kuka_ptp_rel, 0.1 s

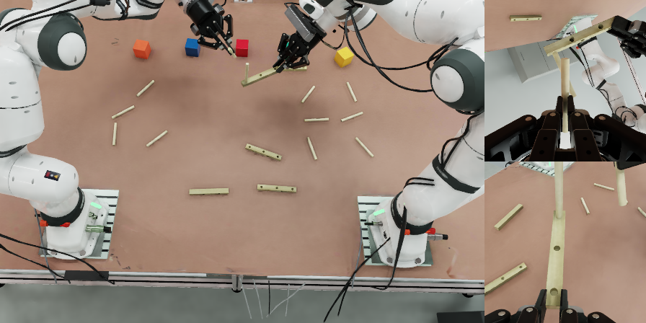R joints 28 11 -1 -116 50 115 -120, 427 -119 243, -34 61 -71, 87 49 0, 17. L joints -10 39 -21 -81 -54 82 -35, 424 36 321, -75 -61 -25, 50 -77 39, 8. Camera -315 0 1169, 40 -1 -91, 2 -100 2

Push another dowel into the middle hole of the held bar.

R: GRIP(0.3)
L: PTP_REL {A1 0.14, A2 -0.77, A3 -0.58, A4 -1.50, A5 -2.50, A6 1.56, A7 -2.01}
L: GRIP(0.1)
